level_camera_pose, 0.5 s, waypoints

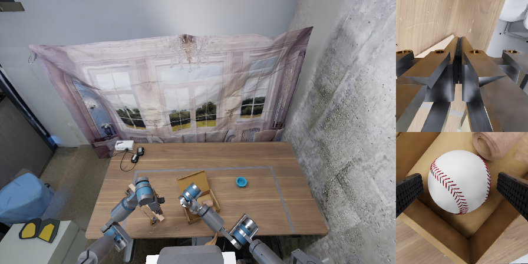R -2 1264 530, 16 94 30, 89 -1 -45, 86. L -198 1135 449, 10 99 3, 31 0 -95, 0. Camera 1304, 1 72 69, 100 -1 0
R500816382516594530589499455086 L451784362510599503531500405000

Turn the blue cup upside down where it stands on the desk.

R505799383516591538591501459088 L450784362510599503531500405000
